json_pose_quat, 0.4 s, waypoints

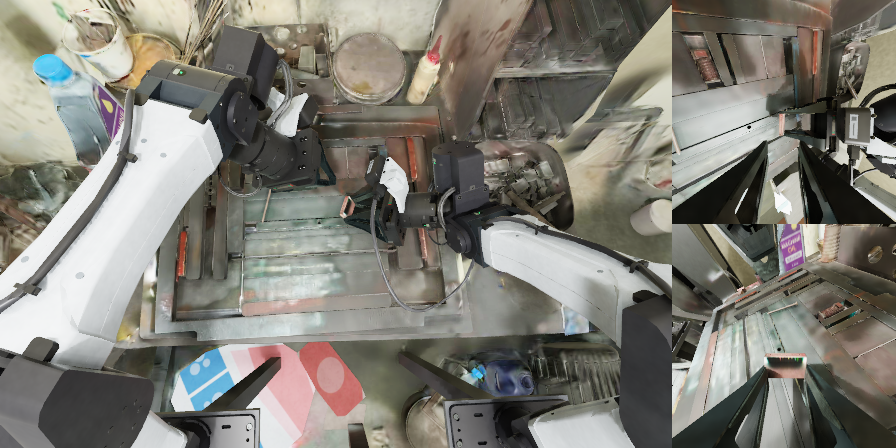R 361 -17 64, 16 88 -44, 91 -30 -28, 39. L 389 41 143, 0 -56 -83, -9 -82 56, 33. Camera 194 29 605, 26 -2 -97, -4 -100 1
{"right": {"position": [0.361, -0.017, 0.064], "rotation": [0.397, -0.729, -0.436, -0.348], "gripper": 0.039}, "left": {"position": [0.389, 0.041, 0.143], "rotation": [0.293, 0.955, -0.043, 0.011], "gripper": 0.033}}

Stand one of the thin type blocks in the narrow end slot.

{"right": {"position": [0.368, -0.011, 0.084], "rotation": [0.407, -0.700, -0.455, -0.372], "gripper": 0.000}, "left": {"position": [0.378, 0.034, 0.132], "rotation": [0.307, 0.950, -0.048, -0.016], "gripper": 0.034}}
